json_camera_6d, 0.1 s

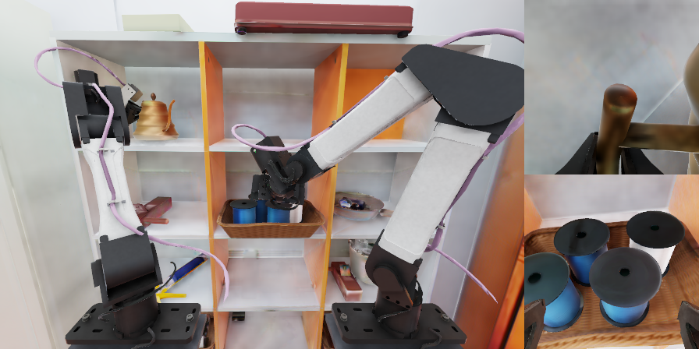R 43 54 637, 0 21 98, 99 10 -2, 89. L -448 -234 807, 44 -17 88, 72 65 -24, 14. Camera 676, 1 -97 -24
{"right": {"position": [0.043, 0.054, 0.637], "rotation": [0.106, -0.972, 0.209, 0.994, 0.104, -0.021], "gripper": 0.089}, "left": {"position": [-0.448, -0.234, 0.807], "rotation": [0.538, -0.738, -0.408, 0.718, 0.654, -0.237], "gripper": 0.014}}

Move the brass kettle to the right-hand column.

{"right": {"position": [0.043, 0.054, 0.637], "rotation": [0.107, -0.972, 0.209, 0.994, 0.104, -0.022], "gripper": 0.090}, "left": {"position": [-0.442, -0.262, 0.793], "rotation": [0.532, -0.727, -0.434, 0.717, 0.659, -0.226], "gripper": 0.000}}
